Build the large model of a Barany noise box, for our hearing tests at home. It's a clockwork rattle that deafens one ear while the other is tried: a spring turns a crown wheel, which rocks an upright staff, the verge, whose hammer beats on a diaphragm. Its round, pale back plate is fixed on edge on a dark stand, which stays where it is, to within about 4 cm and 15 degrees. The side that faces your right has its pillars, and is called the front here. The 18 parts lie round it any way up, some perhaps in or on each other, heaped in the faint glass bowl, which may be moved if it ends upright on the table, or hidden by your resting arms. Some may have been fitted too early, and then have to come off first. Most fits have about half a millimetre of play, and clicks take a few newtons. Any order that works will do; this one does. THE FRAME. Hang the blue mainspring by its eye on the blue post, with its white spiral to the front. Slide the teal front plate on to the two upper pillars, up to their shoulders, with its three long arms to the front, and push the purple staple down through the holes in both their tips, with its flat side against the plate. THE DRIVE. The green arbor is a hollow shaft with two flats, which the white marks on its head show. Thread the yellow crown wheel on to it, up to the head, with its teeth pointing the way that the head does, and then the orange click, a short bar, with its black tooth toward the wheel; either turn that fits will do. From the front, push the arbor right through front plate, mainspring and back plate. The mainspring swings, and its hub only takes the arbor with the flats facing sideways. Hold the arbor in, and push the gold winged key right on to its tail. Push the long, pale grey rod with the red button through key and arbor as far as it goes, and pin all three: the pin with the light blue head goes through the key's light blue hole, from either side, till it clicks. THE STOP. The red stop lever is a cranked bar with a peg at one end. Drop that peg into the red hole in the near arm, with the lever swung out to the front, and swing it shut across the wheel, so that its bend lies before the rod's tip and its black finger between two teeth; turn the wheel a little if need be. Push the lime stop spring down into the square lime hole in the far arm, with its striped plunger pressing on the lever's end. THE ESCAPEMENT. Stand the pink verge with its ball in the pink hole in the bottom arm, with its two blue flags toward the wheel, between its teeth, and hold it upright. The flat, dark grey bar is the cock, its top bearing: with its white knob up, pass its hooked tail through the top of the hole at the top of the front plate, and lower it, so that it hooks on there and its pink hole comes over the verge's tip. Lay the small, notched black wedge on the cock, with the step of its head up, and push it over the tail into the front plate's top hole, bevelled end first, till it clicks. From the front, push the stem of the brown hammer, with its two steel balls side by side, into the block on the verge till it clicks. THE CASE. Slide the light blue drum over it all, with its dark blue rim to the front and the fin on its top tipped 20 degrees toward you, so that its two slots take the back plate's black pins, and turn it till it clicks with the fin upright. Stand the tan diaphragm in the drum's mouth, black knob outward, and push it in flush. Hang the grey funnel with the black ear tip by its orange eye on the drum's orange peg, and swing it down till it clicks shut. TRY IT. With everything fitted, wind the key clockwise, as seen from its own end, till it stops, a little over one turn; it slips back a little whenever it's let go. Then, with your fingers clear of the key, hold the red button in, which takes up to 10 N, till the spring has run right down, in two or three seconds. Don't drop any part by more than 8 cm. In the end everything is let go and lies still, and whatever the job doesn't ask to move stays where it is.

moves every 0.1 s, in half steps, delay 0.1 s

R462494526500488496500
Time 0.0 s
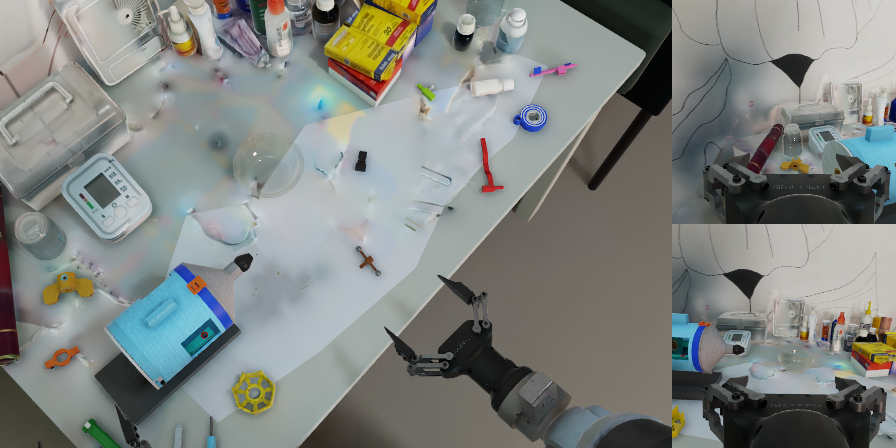C569 R523774326435524572573496568102e630726216 L416769285457520588590502544102e487749137

R425490549500478491500
R401470562506470492490
R396470555505466489490
R395474547505464487483
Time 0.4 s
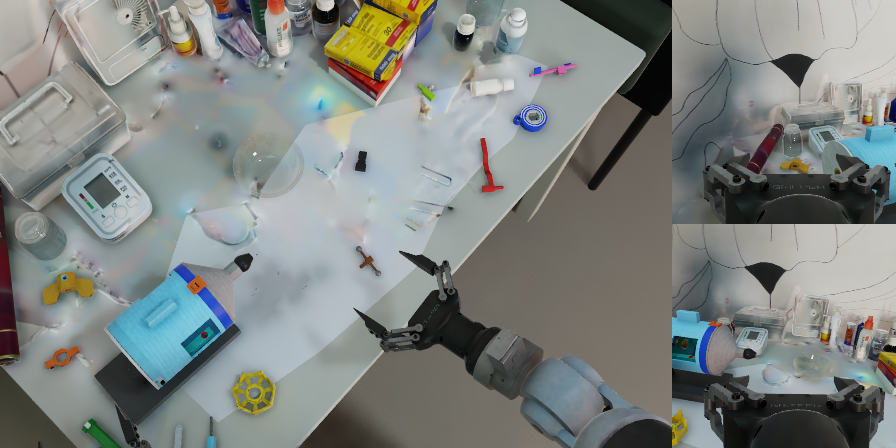C569 R506773335424531558558491581095e630739235 L416769285457520588590502544102e487749137

R393472542506464488488
R391474534506462483484
R391474529506460480489
R390470522506456479484e446506715
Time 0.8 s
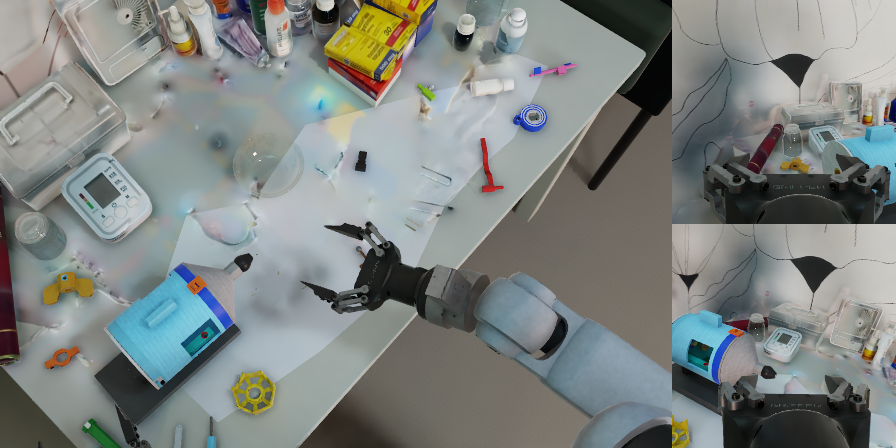C569 R488769341416538539536485592079e625750265 L416769285457520588590502544102e487749137

R391472516506452474489e430480720
R400476507505450469484
R404474503505452469489
R418480494506452467484
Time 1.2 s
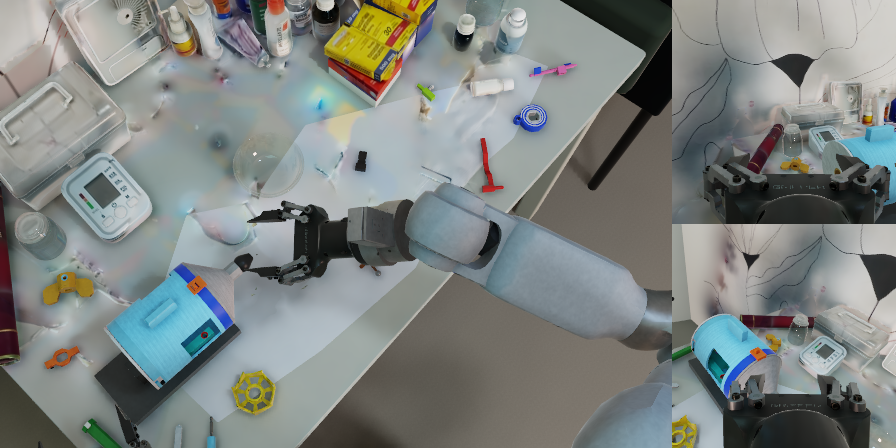C569 R464763340417555506494481598058e608741311 L416769285457520588590502544102e487749137

R432490492507450461489e397330679
R442490486505450460486e375354636
R445488481505450460491e355382599
R454488472503452463494
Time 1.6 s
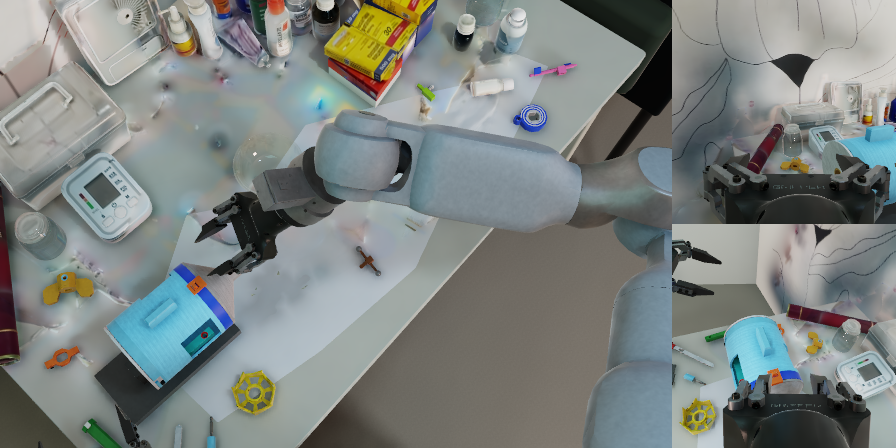C569 R452761334437575480455486588042e587716340 L416769285457520588590502544102e487749137

R464494461500454464500
R473514464500466473500
R475530465501478485500
R490528479500490491500e465482502
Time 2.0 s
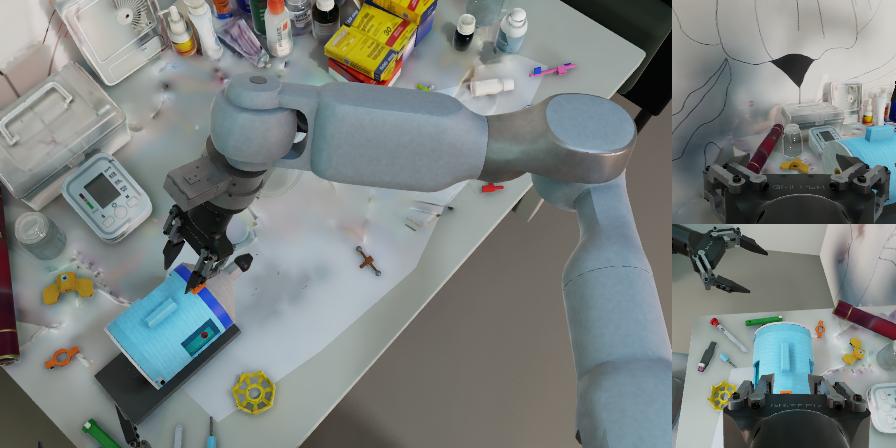C569 R447763326459585466432497574041e565704347 L416769285457520588590502544102e487749137

R497510492e487482503
R499500506
hold
hold
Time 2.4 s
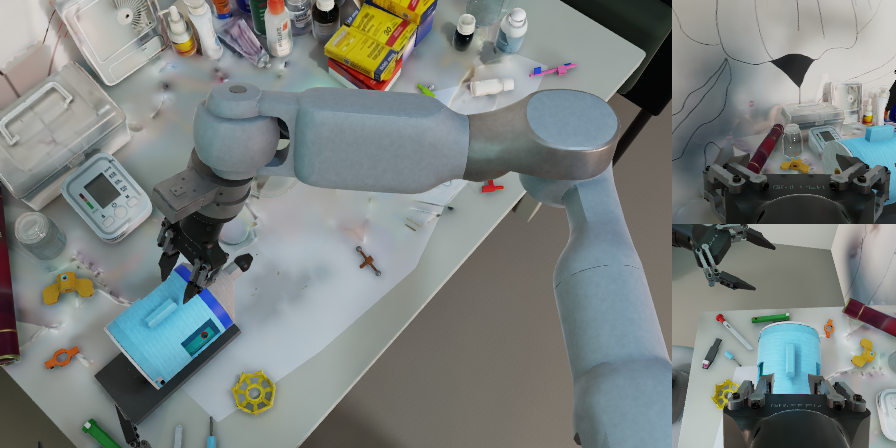C569 R446764325461585465431498573041e562703347 L416769285457520588590502544102e487749137

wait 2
R494516495500500500494
R489528490500502500494
R489532486498500499495
R494522490e488494501
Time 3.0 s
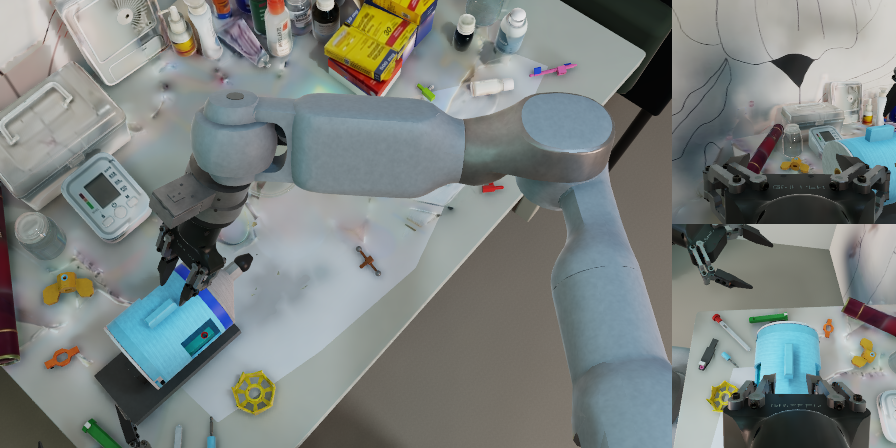C569 R444768324461585465432498573035e561704347 L416769285457520588590502544102e487749137

R494516495e490488502
R495514497
R495514493
R495514493
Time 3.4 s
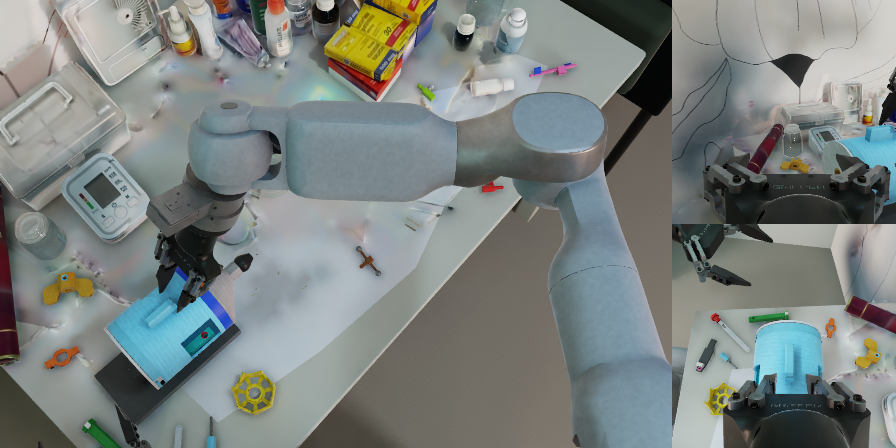C569 R443771323461585465432498573035e559703347 L416769285457520588590502544102e487749137

R496512494
R496510495e492484503
R496512495e492480503
R498510499
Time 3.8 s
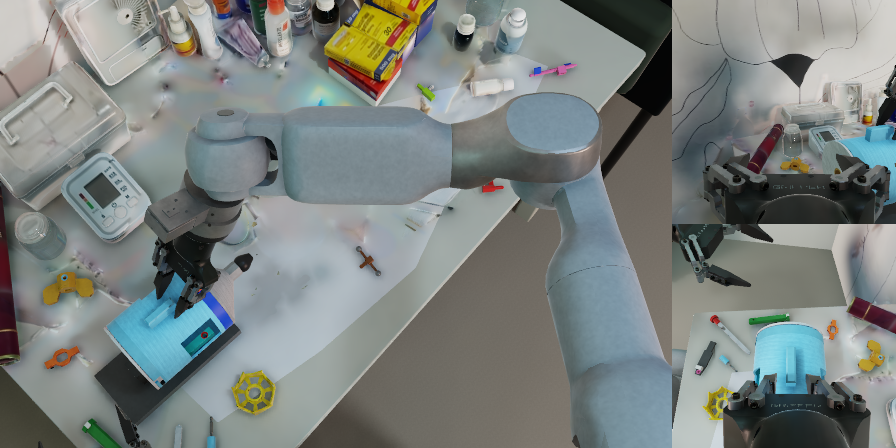C569 R442773322461585465432499573035e558703347 L416769285457520588590502544102e487749137

R499504497501500498466
R498500499500500500466
R500500500500500500477
R500500500500500500489
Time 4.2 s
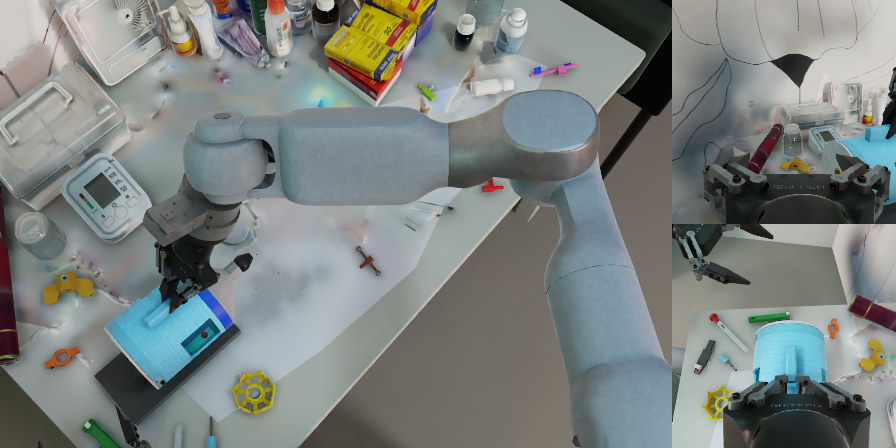C569 R442774321461585465432499573012e558702347 L416769285457520588590502544102e487749137

R500500500500500500489
R500500500500500500489
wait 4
R502500496506500505490
R505500494512500511490
R508502493516500513490
R509502491515500514490
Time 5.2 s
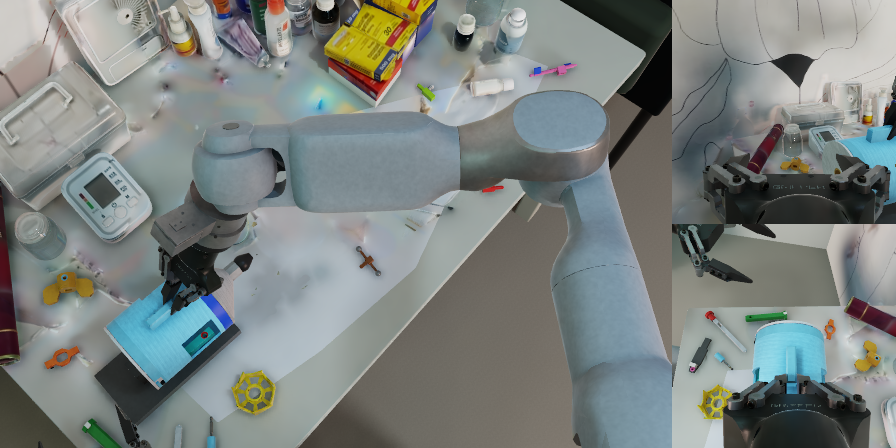C569 R443774321456585471432490573012e562702347 L416769285457520588590502544102e487749137

R507502490515500514490e535490502
R507502490515500514490e532486503
R509504491516498513490
R509504491516498513490
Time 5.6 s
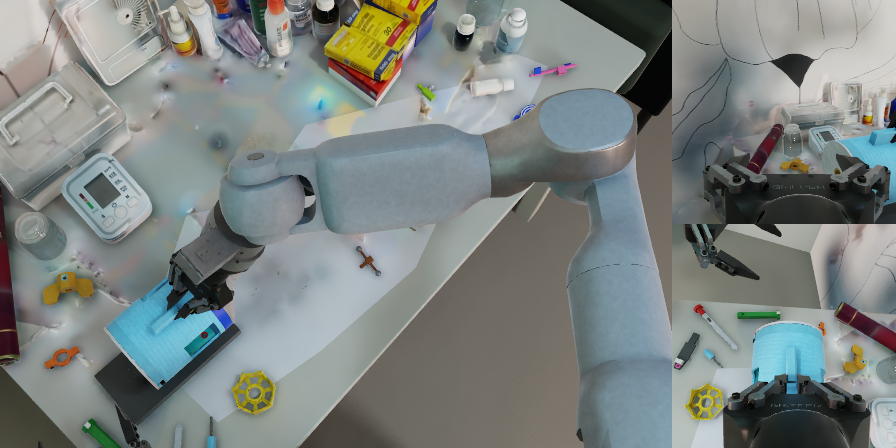C569 R444774319448583480434475571012e569702347 L416769285457520588590502544102e487749137

R509504491515500514490
R509504491513500514490
R505504494508500506490e515490501
R504502497e503486504
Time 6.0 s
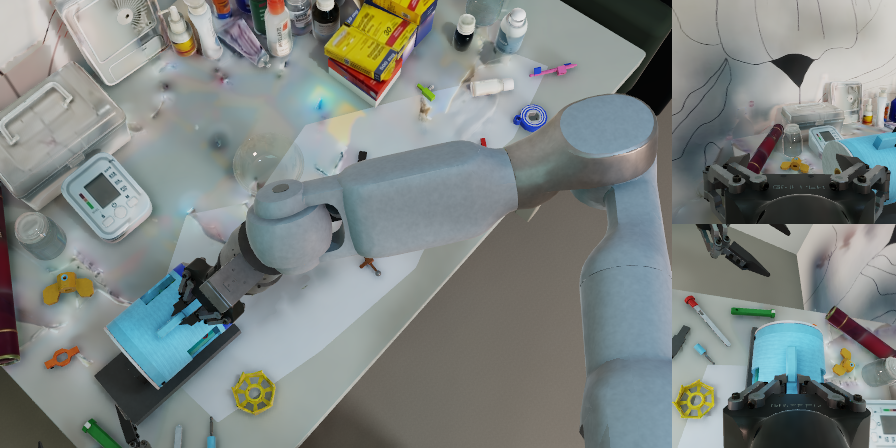C569 R446775318441580487437464569012e574703347 L416769285457520588590502544102e487749137

hold
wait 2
R504500502
R504500505
R506500510
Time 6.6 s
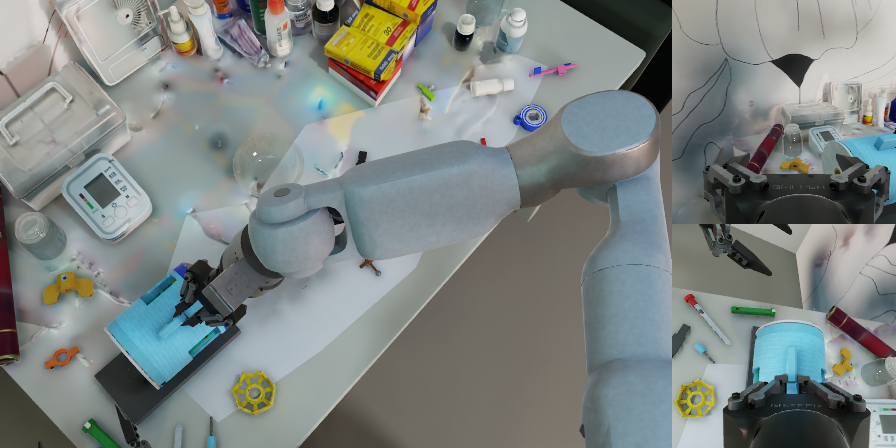C569 R446775318441580487436464568012e575701347 L416769285457520588590502544102e487749137

R509498513501500498490e503474504
R511498514e504470505
R512498515
R508498511
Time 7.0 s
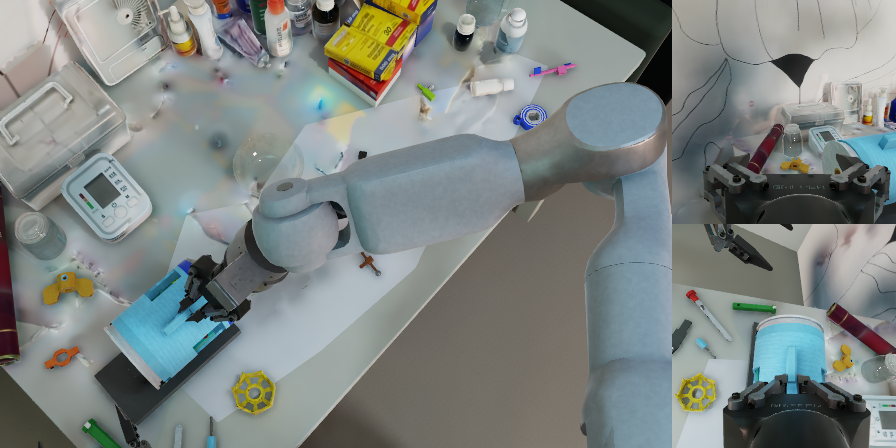C569 R448775320442581487436464568012e576698348 L416769285457520588590502544102e487749137

R507498508
R509498509
R507498508e503476504
R503496504e498476504
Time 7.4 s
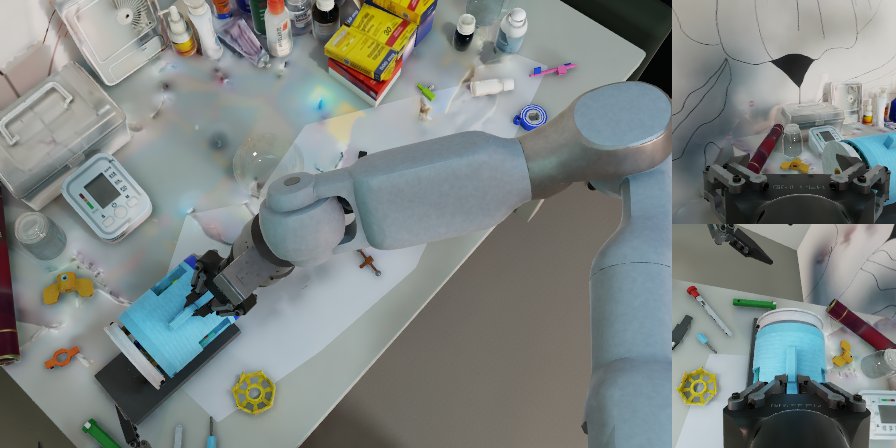C569 R450776321442580487436465568012e577697348 L416769285457520588590502544102e487749137

R499496502
hold
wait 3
R504498505 L517484506513502522500
R511498510 L535466515524504546500
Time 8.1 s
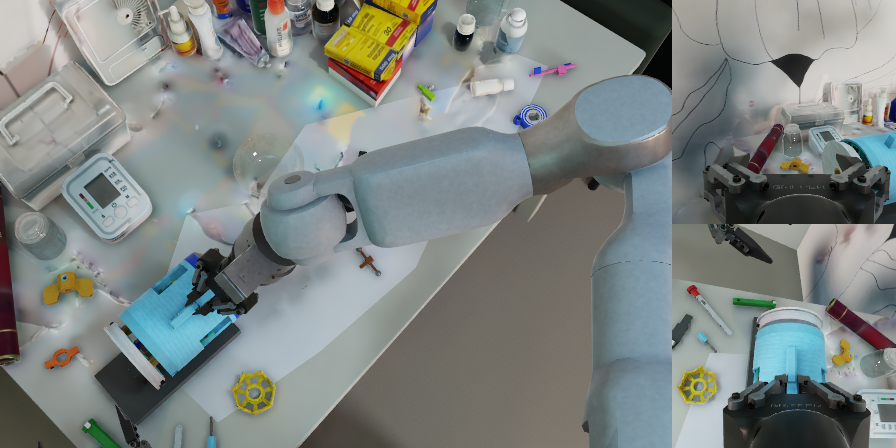C569 R450775322442581487436464568012e578694348 L417765286456511589590507544102e487749137

R519498516 L551482515525508549493
R520500519501500498490e513478500 L546478515524510550493e470504501
R524500523e518476500 L542480515519514550489e454512506
R527498527 L545476518518518552492
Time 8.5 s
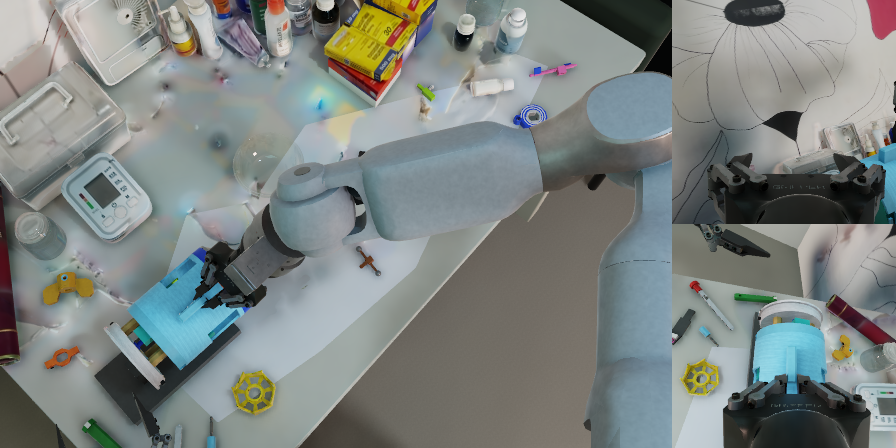C569 R453775325442581487435465568012e581692348 L427758290465479591585533541094e486750138

R535500533 L540476514517518554490
R535500536 L540478514516520553494
R539500538 L537480512514522552492e418514519
R540500541 L535478511514524552494e401508519
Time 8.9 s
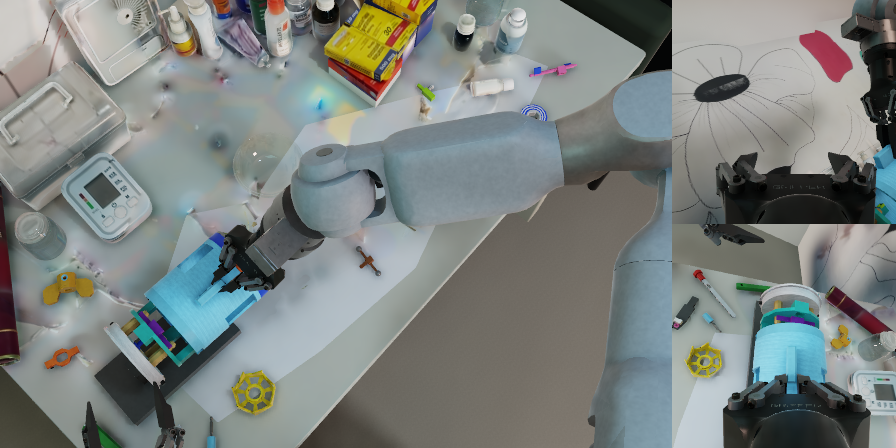C569 R460775331443581487435465568012e587690347 L436752293491458590572560535083e474753142

R540500541 L537480510514528552492
R539500542 L537482510512530551494
R539494547 L533486510510530550493e320452527
R538488553499502497490 L536488509509532552495
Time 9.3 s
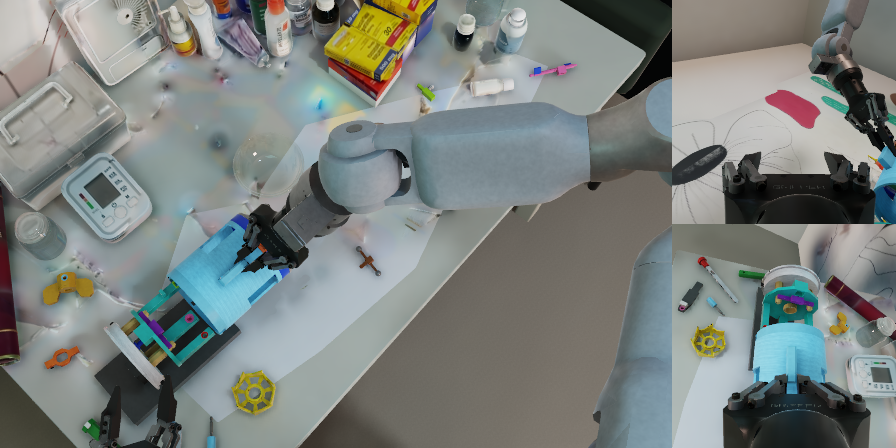C569 R468774339443581487435465568012e592688345 L444746294527452584552581529075e449750148

R505462570496504491490 L536494509509534552493
R474442581492506485490 L532492507509534549495e358428562
R434434585492506485490 L528496507509536549493e367418571
R417444579490506484490e378488523 L528500507509536549495
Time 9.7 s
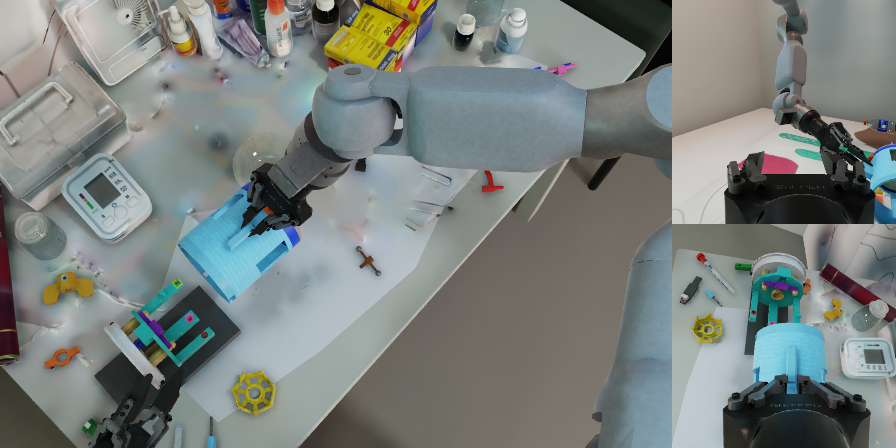C569 R465766352451585483434476571012e584684347 L451744296563464569526593526067e420736159

R401470562490508484490e359502516 L522504509507536548493
R390488549491510487490 L520504510507536548495e410408589
R394524522489508486490 L515508510506538550494e420402596
R398544511488508487490 L511514510504538549500
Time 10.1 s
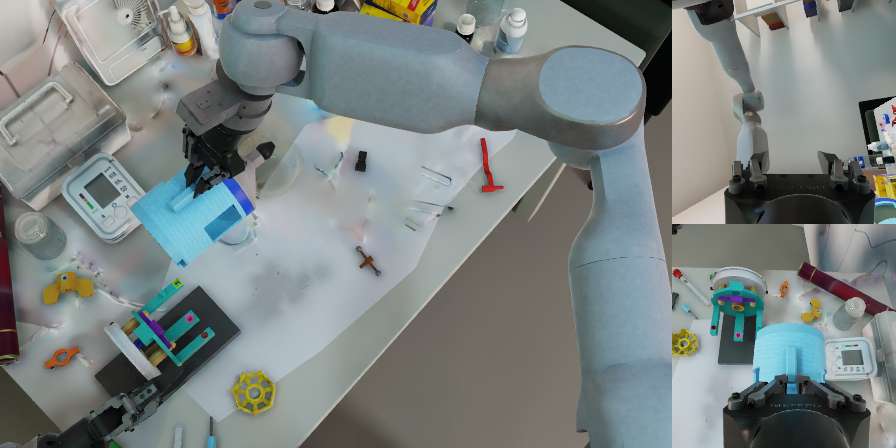C569 R447762359459589479434487574012e561684348 L456744298585484549503596527061e403722174

R419574492489508490490 L504514513505536547493
R435588482491508491490 L506516514505536547495
R465586480492506494490 L501518516504536549493
R484572483496504495490 L498518517506538550495e486410603
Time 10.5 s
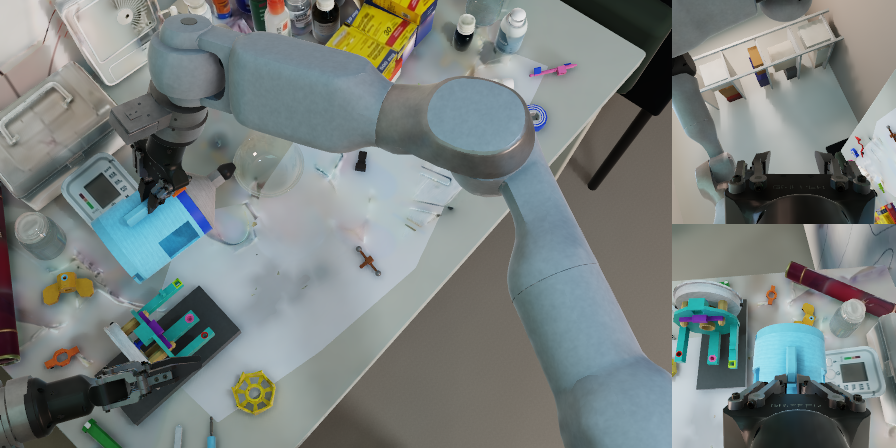C569 R431775357464590475437496578012e538691344 L458748300596515524477592533054e394705194

R499554497 L492520521506536550493
R501544498 L489522521506534550495
R502528501e497526496 L484522523506532550493e512418587
R502518501e499520497 L483522525505532552495e521410587
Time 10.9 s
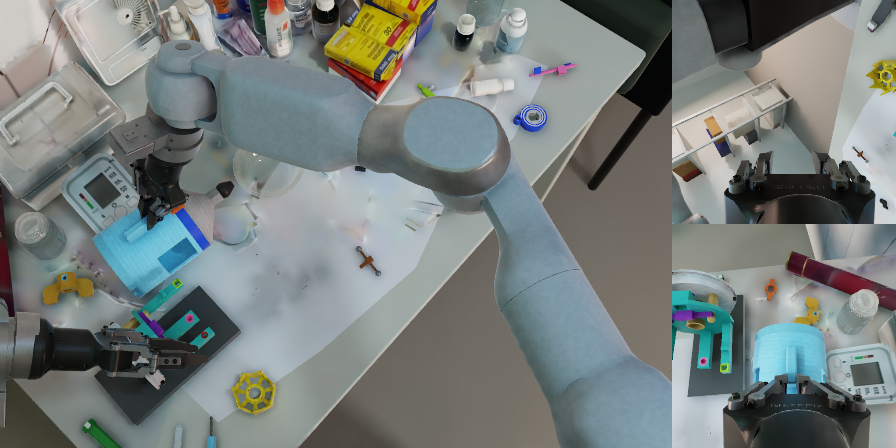C569 R430786356465590475438497578012e534697342 L457753304585552498455575548045e394687215

R497510496 L476524526506530555493
R501510498 L474526525508528554495
R501506498 L468526528509524556500
L468526527509524556500e542408558
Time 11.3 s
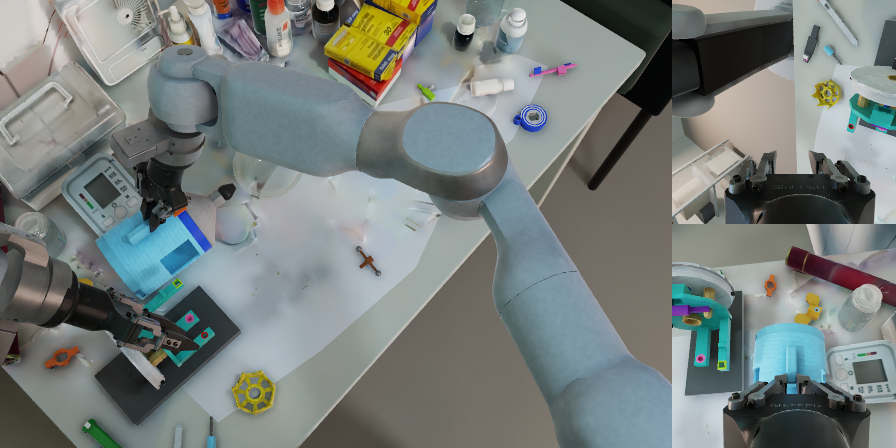C569 R430788356465590475438498579012e534699341 L451758310556582488440550562039e400671229

L466524527509520556500e553396554
L458526526510516559500
L450528524512510560500
L450528524512508560500e594390553
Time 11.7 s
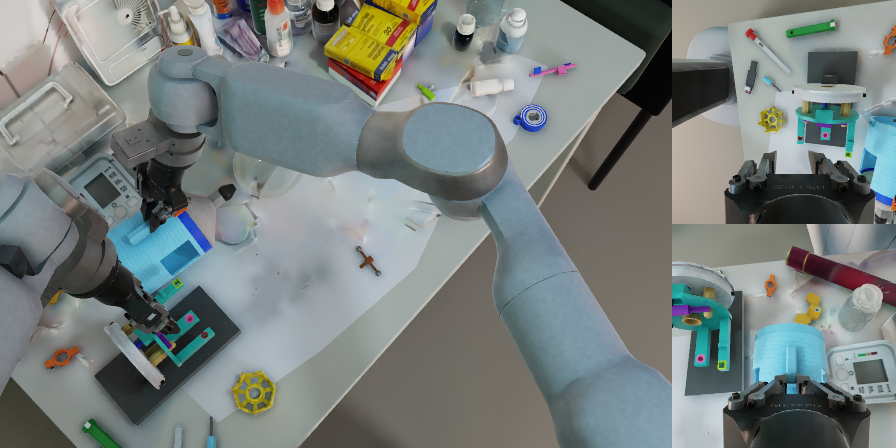C569 R430788356465590475438498579012e534699341 L443763317517598492432517571039e410653239

L458540512507504544500e573434546
L474550502503504524500
L484536496500500509500
L500514496e509496509
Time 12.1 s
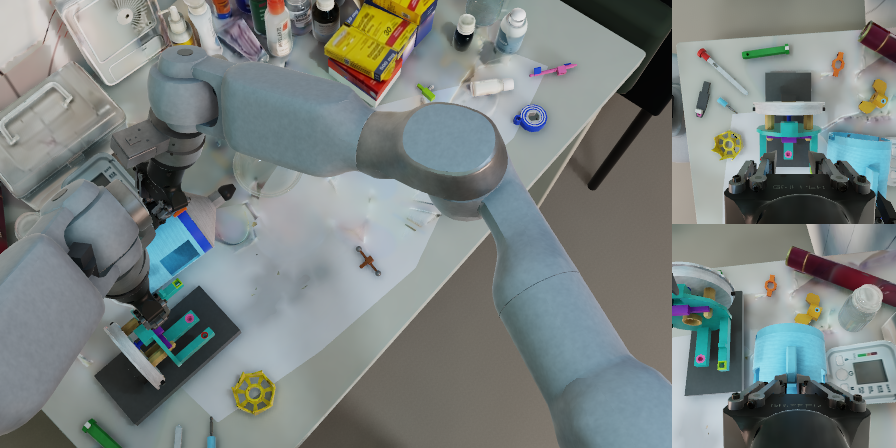C569 R430788356464590475438498579012e534699341 L437771319495600496432500573039e420644246

Le510490503
L496498503
hold
hold
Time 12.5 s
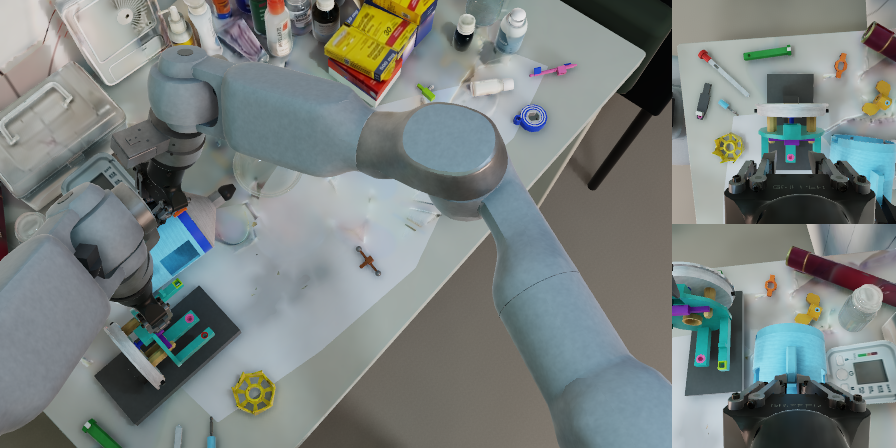C569 R430788356465590474438498579012e534699341 L437771319495600496432500573039e421643247

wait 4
R500500500500500500515
R500500500500500500515
R500500500500500500513
hold
hold
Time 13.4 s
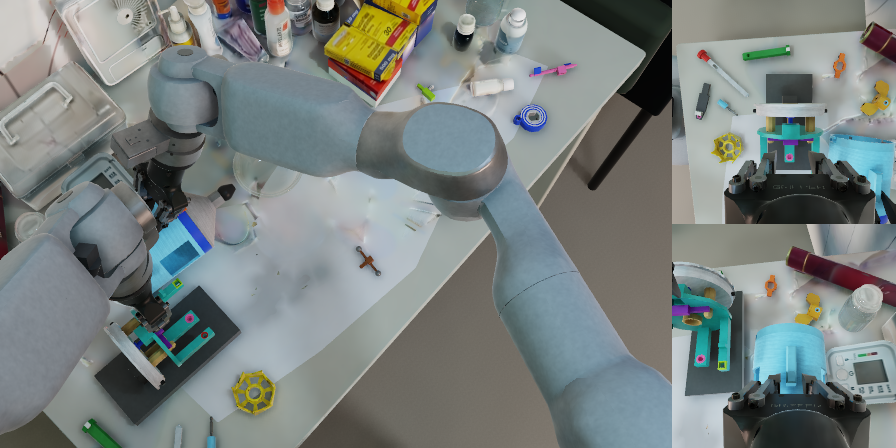C569 R430788356465590474438498579025e534699341 L437770319495600496432500573039e421644247

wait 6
L498518499502500501495
L498532499502500501495
L505538491e517500520
L504526493e528486521
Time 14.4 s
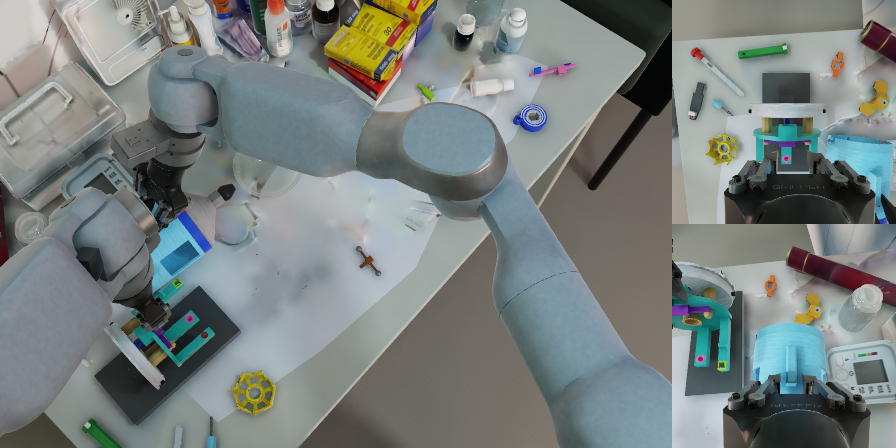C569 R430788356465590474438498579025e534699341 L437775320495600497431499573034e421645248

L496516495
L497516496
L500518496
L502520496e517498515
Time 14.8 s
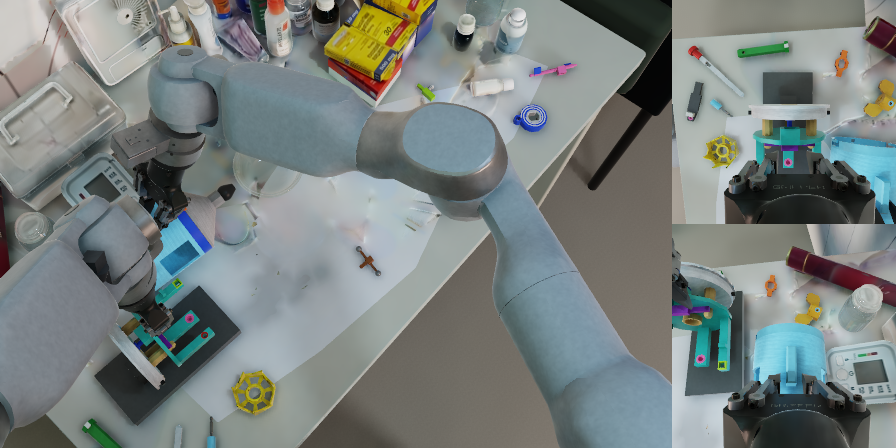C569 R430788356465590474438498579025e534699341 L437778319494600497432499573034e424644251

L501512498e521492515
L496508500
L496510500
L498512499
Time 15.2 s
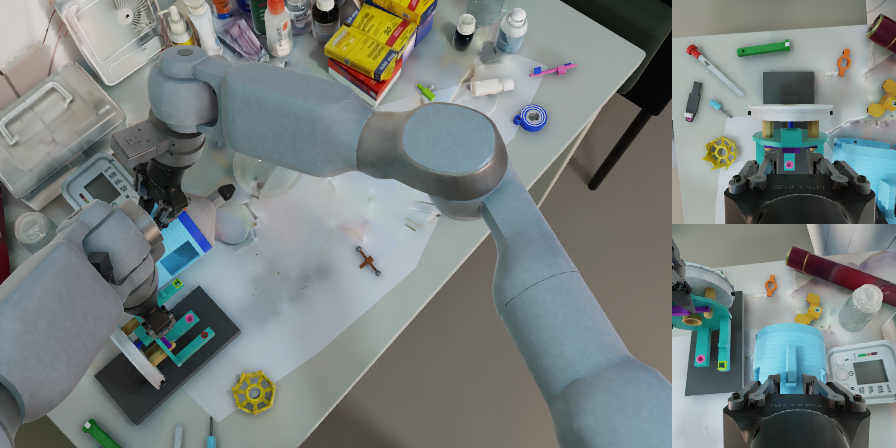C569 R430788356465590474438498579025e534699341 L437780319494600497432498573034e426644253

L502508496498500499465
L501504498500500500465
L500502500500500500477
L499502502500500500479
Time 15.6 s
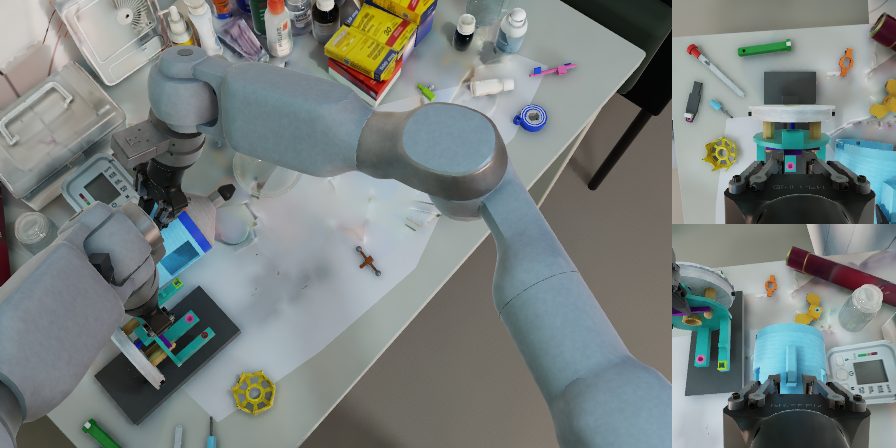C569 R430788356465590474438498579025e534699341 L437781319495600496432499573021e426644253

L499502502500500500479
L499502502500500500479
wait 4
R506484505 L499498502
R512468511 L499492502
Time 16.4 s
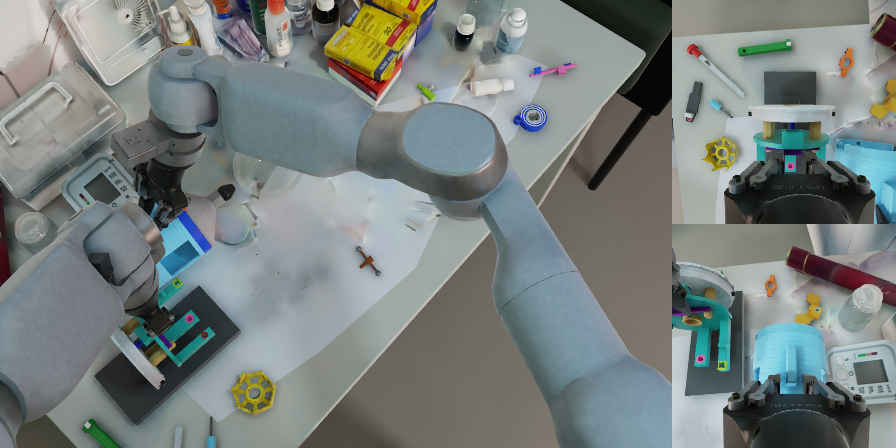C569 R430787356465590474438498578025e535698342 L437781319495600496432500573021e426644253

R523442512499498502500 L499488502
R529424504497496505500 L499484502
R532442460496494507500 L499482502
R530468414495492506500 L499478502e513478496
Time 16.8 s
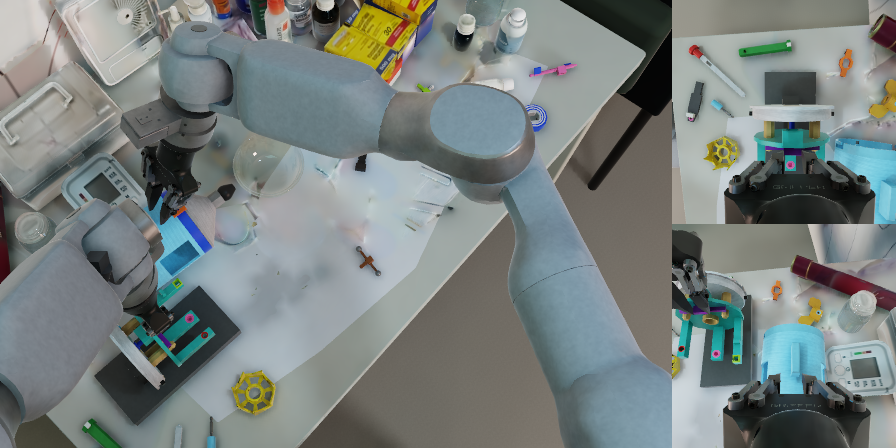C569 R436775356463589473437497578025e543694345 L437779319495600496432500573021e427642252

R524504382493488505506 L499474502e516476495
R515522382493490505506 L499472502
R501548411494492504500 L502470501
R484560438496494503500 L505466498
